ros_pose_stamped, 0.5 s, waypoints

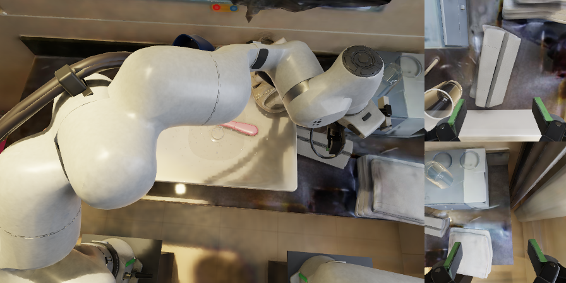R 350 -650 398, 49 1 -87, 0 -100 -2, 91. L 392 -288 168, 0 -17 -98, -100 -1 0, 91. Camera 70 -3 946, 33 4 -94, 8 -100 -2
right_pose: {position: {x: 0.3504, y: -0.6496, z: 0.3984}, orientation: {x: -0.968, y: 0.004, z: -0.251, w: 0.007}}
right_gripper: {position: 0.0908}
left_pose: {position: {x: 0.3922, y: -0.2880, z: 0.1675}, orientation: {x: 0.709, y: -0.700, z: 0.062, w: 0.062}}
left_gripper: {position: 0.0906}

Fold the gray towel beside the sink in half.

right_pose: {position: {x: 0.3503, y: -0.6496, z: 0.3985}, orientation: {x: -0.968, y: 0.004, z: -0.251, w: 0.007}}
left_pose: {position: {x: 0.3927, y: -0.2898, z: 0.1679}, orientation: {x: 0.708, y: -0.700, z: 0.063, w: 0.060}}
left_gripper: {position: 0.0908}
